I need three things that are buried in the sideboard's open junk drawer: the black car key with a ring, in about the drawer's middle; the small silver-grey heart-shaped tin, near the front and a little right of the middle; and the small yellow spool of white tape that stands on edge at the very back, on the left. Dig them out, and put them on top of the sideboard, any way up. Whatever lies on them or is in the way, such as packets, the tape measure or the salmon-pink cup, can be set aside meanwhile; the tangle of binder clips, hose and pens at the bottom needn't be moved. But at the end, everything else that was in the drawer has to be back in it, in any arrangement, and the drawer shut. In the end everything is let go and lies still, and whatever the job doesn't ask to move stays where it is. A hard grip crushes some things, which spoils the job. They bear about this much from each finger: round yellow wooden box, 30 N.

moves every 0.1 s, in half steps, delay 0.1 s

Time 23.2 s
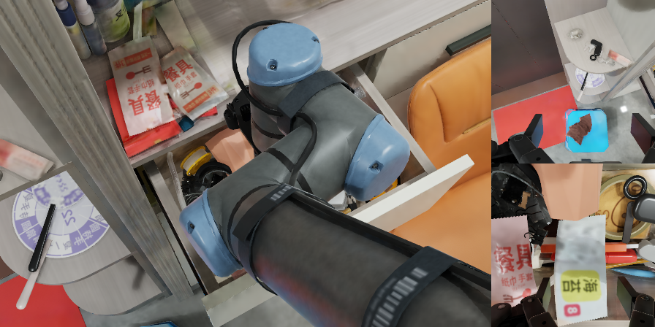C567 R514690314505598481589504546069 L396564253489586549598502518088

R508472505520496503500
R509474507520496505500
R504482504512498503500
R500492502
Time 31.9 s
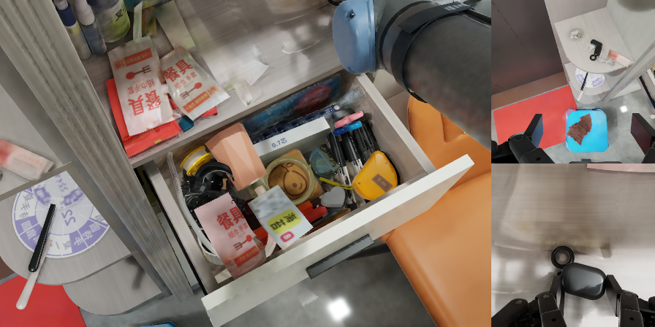C567 R543663388475591532585505553049 L396564253489586549598502518088

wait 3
R500508500
R500514500
R500520500
R500520500
R500514500
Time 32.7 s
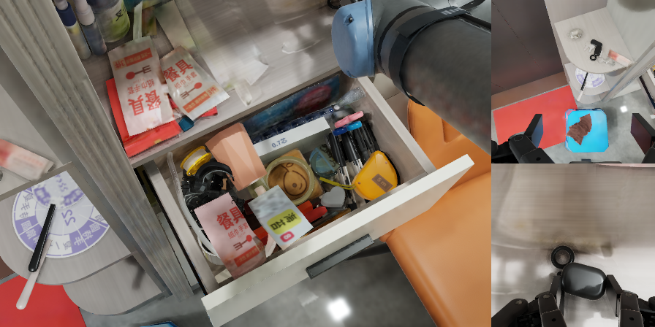C567 R543665388475591532585505553049 L396564253489586549598502518088

R500508500
R500502500500500500519
R500500498500500500519
R500498498500500500519
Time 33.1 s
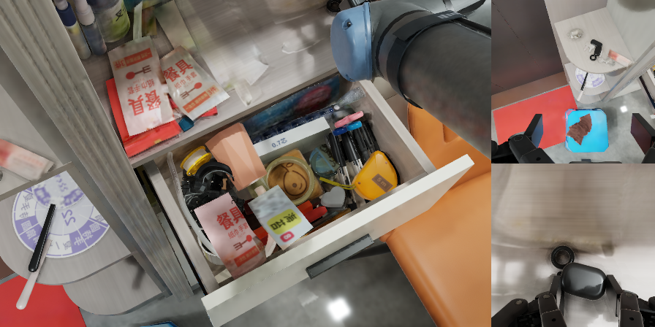C567 R543667388475591532585505553053 L396564253489586549598502518088

R500498498500500500514
R500488498
R502480496
R503476492
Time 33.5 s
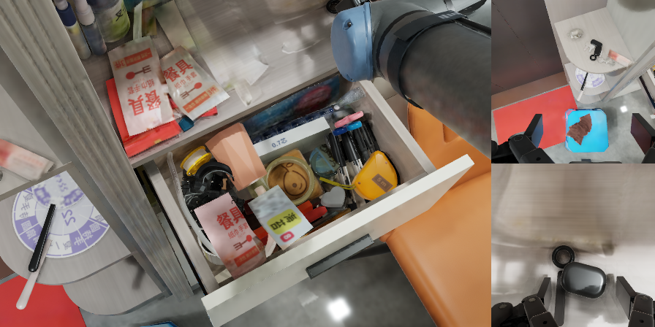C567 R544666388475591532585505553067 L396564253489586549598502518088

R503476492
R505476492
R505476492
R505476492
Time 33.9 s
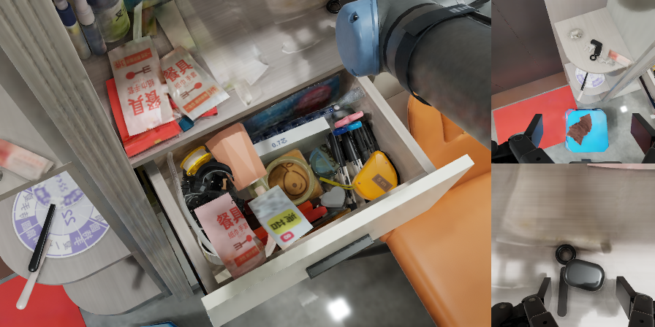C567 R544661387475591532585505553067 L396564253489586549598502518088

R503476492
R504484496
R502494498
hold
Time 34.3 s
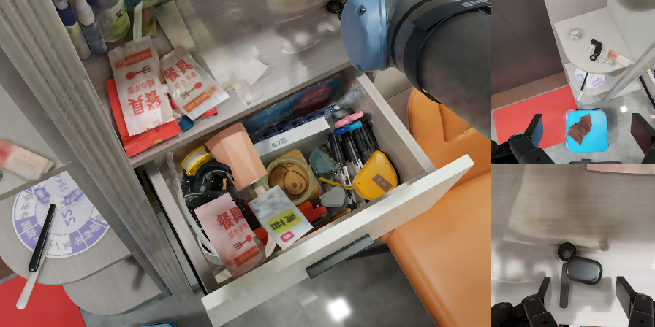C567 R545658386475591532585505553067 L396564253489586549598502518088

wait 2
R495504488496502500500
R485516455484510501500
R470530410468522502500
R459540366456534499500
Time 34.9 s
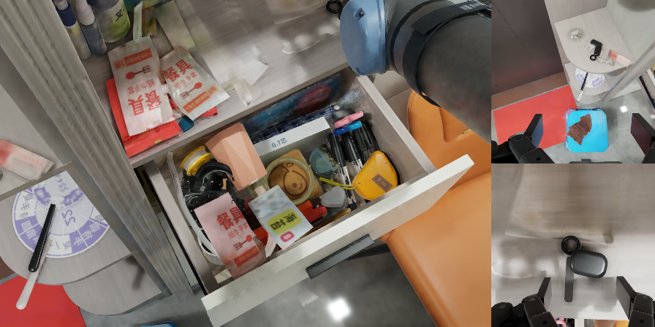C567 R544660381475593528587508549067 L396564253489586549598502518088

R459544336450540495500
R468542320447544489500
R478536317449544485500
R487528333455542481500
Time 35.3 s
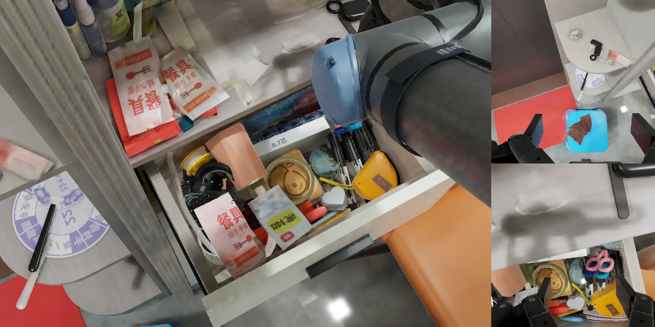C567 R537668352483599502596516521067 L396564253489586549598502518088

R495520362465534482500
R498510412477522487500
R499502460490508495500
R497500490
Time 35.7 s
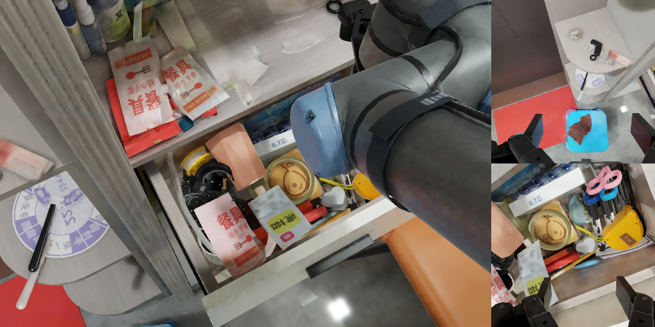C567 R536671329491598484600509499067 L396564253489586549598502518088

hold
hold
hold
R498532498
R497602492
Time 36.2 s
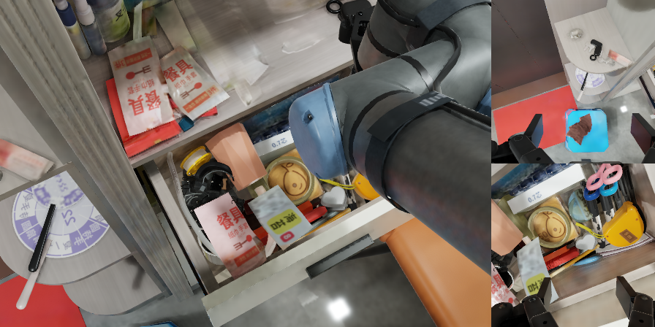C567 R536671329491598484600509499067 L396564253489586549598502518088

R499664482
R500654476
R501582484
R502524496
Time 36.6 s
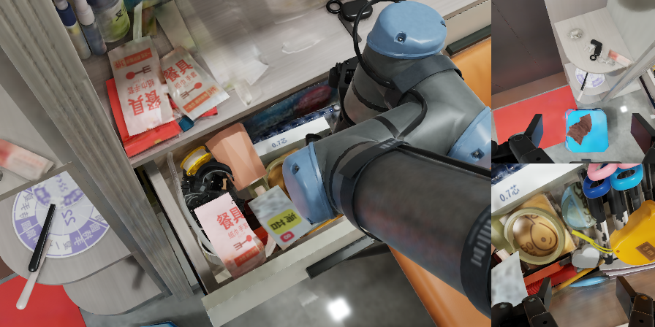C567 R536694326491598484600509500067 L396564253489586549598502518088

hold
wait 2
R502512500500500500492
R502520502500500500492
R504528502500500500484
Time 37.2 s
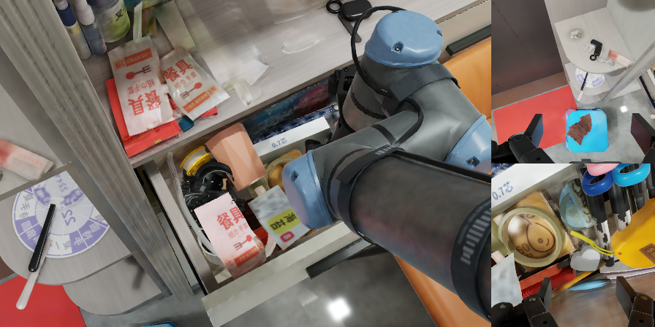C567 R536697326491598484600509500064 L396564253489586549598502518088

R504528502500500500491
R504528502500500500487
R502528502500500500494
R502528500500500500495
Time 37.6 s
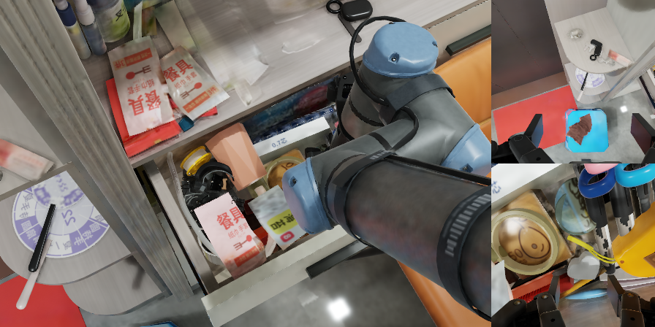C567 R537702326492598483600509500049 L396564253489586549598502518088

R500528498
R498524498
R498522496
R498518496
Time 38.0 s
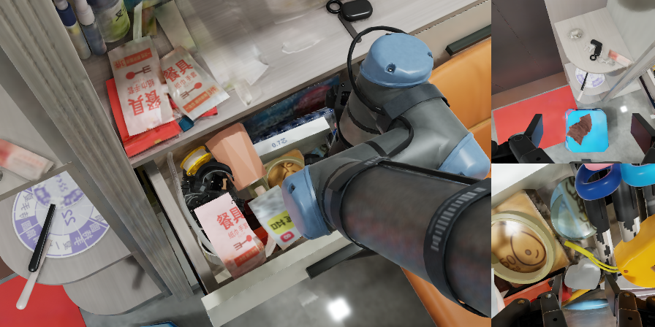C567 R537707325491598483600509500046 L396564253489586549598502518088

R498516496
R498512498
R498506498
R498500500500500500460
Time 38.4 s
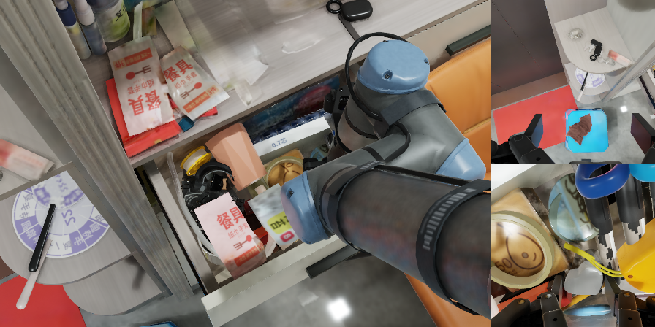C567 R537709325491598483600509500046 L396564253489586549598502518088

R500498500500500500460
R500498500500500500460
R500500498500500500461
R500492498500500500461
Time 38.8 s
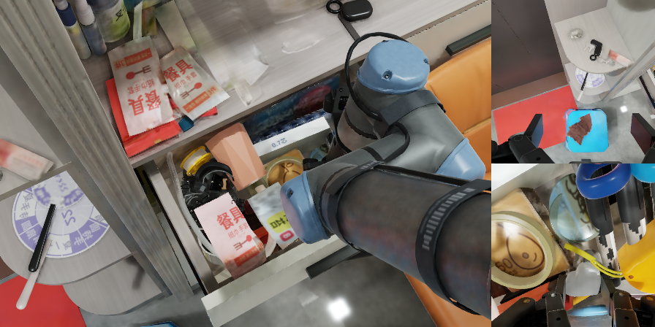C567 R537709325491598483600509500039 L396564253489586549598502518088

R500484498500500500461
R500478500
R498476500500500500464
R498474500500500500465
